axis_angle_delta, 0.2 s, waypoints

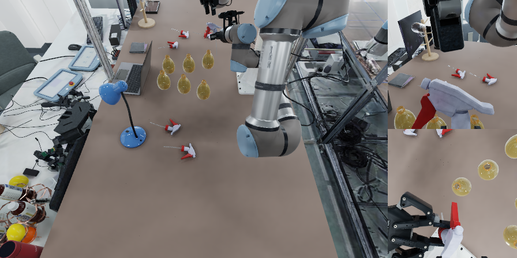R 327 6 460, -19 21 -96, 58 -77 -29, 49. L 294 53 365, 37 -79 -50, -92 -39 -5, 35. Camera 368 1117 1009, 3 -58 -82, -100 -3 -1

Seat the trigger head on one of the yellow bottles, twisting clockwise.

right position: 0.0 0.2 0.2; rotation: -0.17 0.93 0.33 6.1; gripper: 4.9
left position: 0.0 -1.7 1.2; rotation: -0.57 0.30 0.77 17.0; gripper: 1.6
